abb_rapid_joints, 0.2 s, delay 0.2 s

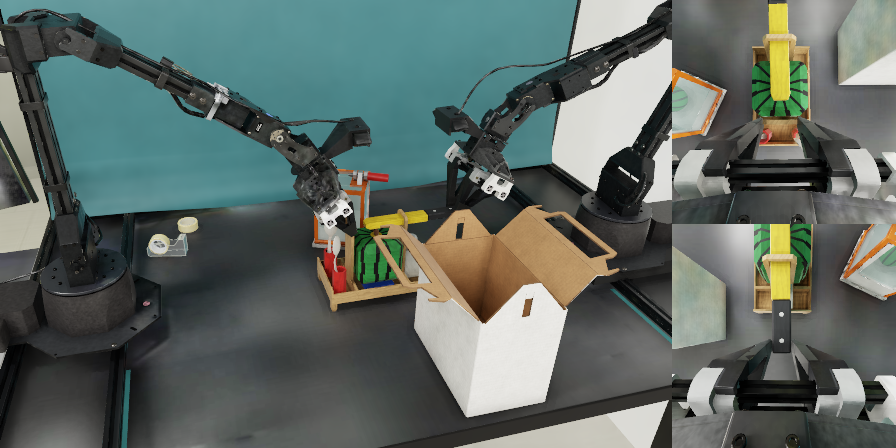R joints -7 -20 47 7 34 -12, 21 -146 146, -2 49 -87, 100 2 -1, 21. L joints 2 -2 34 -2 23 4, 15 47 141, 1 -56 -83, -100 -1 0, 38. Camera -811 277 627, 84 -21 -49, -24 -97 0
T_ROB_R: MoveAbsJ [-6.6,-20.0,47.2,7.0,33.8,-11.8], vmax, fine, tool0;
T_ROB_R: g_MoveTo 21.5;
T_ROB_L: MoveAbsJ [2.2,-1.5,34.2,-2.4,23.0,3.8], vmax, fine, tool0;
T_ROB_L: g_MoveTo 38.0;

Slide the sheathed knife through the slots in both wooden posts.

T_ROB_R: MoveAbsJ [-5.9,-17.5,45.0,6.4,33.0,-10.5], vmax, fine, tool0;
T_ROB_R: g_MoveTo 8.0;
T_ROB_L: g_MoveTo 32.5;
